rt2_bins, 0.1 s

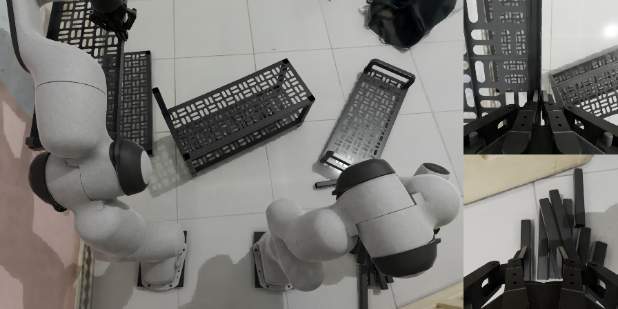R 24 -639 119, -57 1 -82, 5 100 -2, 36. L 561 279 531, -1 0 -100, 9 -100 0, 4. Camera -50 -39 1190, 35 0 -94, 1 -100 1

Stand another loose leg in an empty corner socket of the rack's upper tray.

0 123 124 120 128 128 129 144 128 128 128 128 128 128 255
